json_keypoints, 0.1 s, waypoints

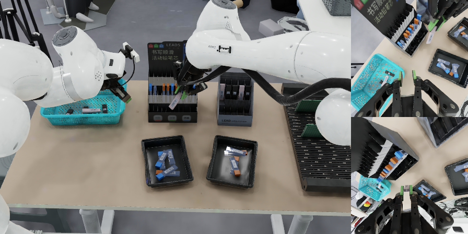R 596 60 156, 8 32 -95, -65 -71 -29, 15. L 574 245 158, 39 -31 -87, -76 -64 -11, 30. Camera -405 53 968, 74 2 -68, 3 -100 0
{"right": {"points": [586.2, 22.5, 269.3, 607.2, 72.9, 160.9, 584.3, 47.9, 150.7]}, "left": {"points": [527.2, 281.8, 262.5, 554.7, 228.8, 155.5, 592.9, 260.8, 161.2]}}

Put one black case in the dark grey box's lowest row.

{"right": {"points": [580.2, 13.5, 269.1, 604.8, 49.7, 156.9, 593.6, 34.2, 151.2]}, "left": {"points": [542.6, 321.6, 256.9, 567.5, 273.1, 147.1, 603.5, 307.2, 151.5]}}
